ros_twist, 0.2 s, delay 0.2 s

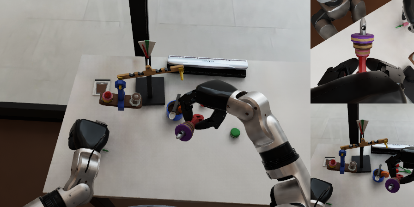R 282 -89 139, -34 39 -86, 63 77 10, 14, tips -12 68 124, -12 90 121, -48 37 56. L 274 183 18, 8 24 -97, 95 -30 1, 34, tips 23 64 122, 27 107 128, 51 42 48. Camera 0 -6 709, 50 1 -86, 1 -100 -1

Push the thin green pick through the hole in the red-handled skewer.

right_twist: {linear: {x: 0.000, y: 0.000, z: 0.000}, angular: {x: 0.00, y: 0.00, z: 0.00}}
right_gripper: {position: 0.000}
right_thumb: {thumb_x: 0.000, thumb_y: 0.000, thumb_z: 0.000}
right_index: {index_x: 0.000, index_y: 0.000, index_z: 0.000}
right_middle: {middle_x: 0.000, middle_y: 0.000, middle_z: 0.000}
left_twist: {linear: {x: 0.000, y: 0.000, z: -0.026}, angular: {x: 0.00, y: 0.00, z: 0.00}}
left_gripper: {position: 0.031}
left_thumb: {thumb_x: 0.000, thumb_y: 0.000, thumb_z: 0.000}
left_index: {index_x: 0.000, index_y: 0.000, index_z: 0.000}
left_middle: {middle_x: 0.000, middle_y: 0.000, middle_z: 0.000}
